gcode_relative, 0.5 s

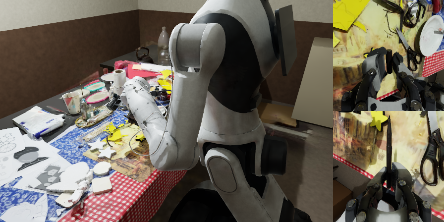R 243 10 76, 27 46 -84, 28 -88 -39, 9. L 347 89 92, 38 -44 -82, -2 -89 46, 10. Camera -258 823 659, 46 -75 -48, -85 -52 0

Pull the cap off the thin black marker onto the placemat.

T1 G91 G1 X-1.0 Y0.3 Z-14.2 A-10.5 B-0.3 C6.0 S0.0
T2 G91 G1 X-27.4 Y41.6 Z-21.1 A12.2 B3.3 C0.3 S0.0
